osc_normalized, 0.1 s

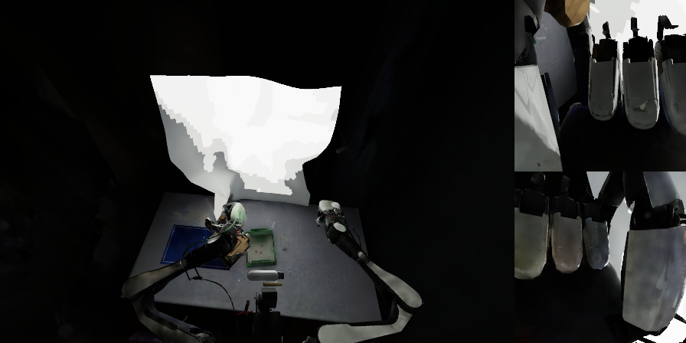R 490 -299 191, 24 59 -77, -93 37 0, 0, tips 44 85 65, 46 59 70, 26 76 6, 41 75 -7, 54 72 -21. L 437 148 320, 13 24 -96, 79 -61 -5, 18, tips 44 -93 68, 44 -48 68, 25 -71 7, 30 -78 -18, 50 -69 -22. Camera -42 23 1209, 64 -3 -77, -3 -100 1

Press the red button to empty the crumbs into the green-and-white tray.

[0.000, 0.000, 0.000, 0.000, 0.000, 0.000, 1.00, 0.000, 0.000, 0.000, 0.000, 0.000, 0.000, 0.000, 0.000, 0.000, 0.000, 0.000, 0.000, 0.000, 0.000, 0.000, 0.006, 0.082, -0.002, 0.006, 0.002, 0.094, 1.00, 0.000, 0.000, 0.000, 0.000, 0.000, 0.000, 0.000, 0.000, 0.000, 0.000, 0.000, 0.000, 0.000, 0.000, 0.000]
